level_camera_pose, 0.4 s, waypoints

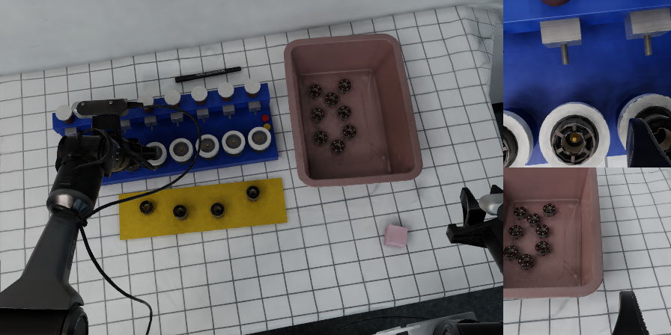R 340 719 184, -6 56 83, 100 -1 8, 37. L -232 866 301, -1 94 34, 100 0 3, 24. Camera 953, 0 95 30, 100 0 0
R585680296494556583600499508037 L442717325499594534600500503024

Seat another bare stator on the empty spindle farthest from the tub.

R585680296495556583600499507038 L442718326499595533600500502014
